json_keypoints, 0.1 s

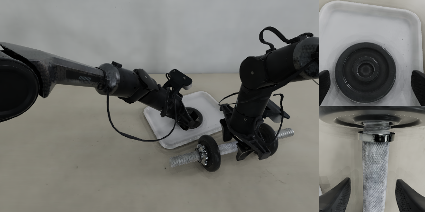R 306 -199 45, -3 -1 -100, -96 -27 3, 56. L 427 -80 50, 36 -58 -73, -84 -54 2, 100. Camera 13 -10 446, 75 2 -66, 1 -100 -2
{"right": {"points": [308.8, -197.8, 165.2, 342.4, -188.1, 44.2, 268.9, -209.1, 46.3]}, "left": {"points": [384.5, -10.3, 137.7, 376.7, -112.2, 50.9, 477.7, -47.6, 48.8]}}

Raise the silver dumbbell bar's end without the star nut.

{"right": {"points": [307.2, -198.8, 159.9, 321.1, -194.2, 39.6, 288.8, -203.4, 40.2]}, "left": {"points": [389.7, -16.1, 130.5, 386.0, -118.2, 43.6, 485.4, -51.1, 43.2]}}
